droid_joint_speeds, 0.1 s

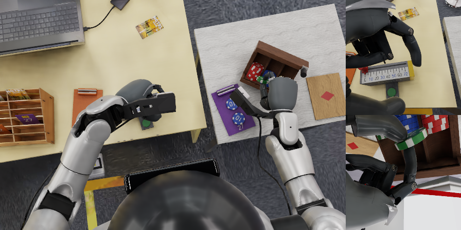R joints 3 -17 6 -83 62 -22 12, 391 -359 115, 61 -1 -80, 74 -36 57, 6, tips 49 120 92, 41 130 117, 16 103 60, 2 115 66, -20 114 63. L joints -31 -2 -36 -85 -22 -44 27, 355 -30 217, -42 -43 -80, -86 47 21, 45, tips 57 -102 112, 46 -160 112, 21 -111 51, 1 -118 56, -19 -119 55. Camera 153 -28 1260, 16 -3 -99, -19 -98 0

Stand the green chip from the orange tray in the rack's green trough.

[0.12, -0.03, -0.25, -0.01, -0.04, 0.05, 0.28, 1.00, 0.000, 0.000, 0.000, 0.000, 0.000, 0.000, 0.000, 0.000, 0.000, 0.000, 0.000, 0.000, 0.000, 0.000, 0.000, 0.01, -0.01, 0.02, 0.00, -0.02, 0.00, -0.01, 0.48, 0.000, 0.000, 0.000, 0.000, 0.000, 0.000, 0.000, 0.000, 0.000, 0.000, 0.000, 0.000, 0.000, 0.000, 0.000]
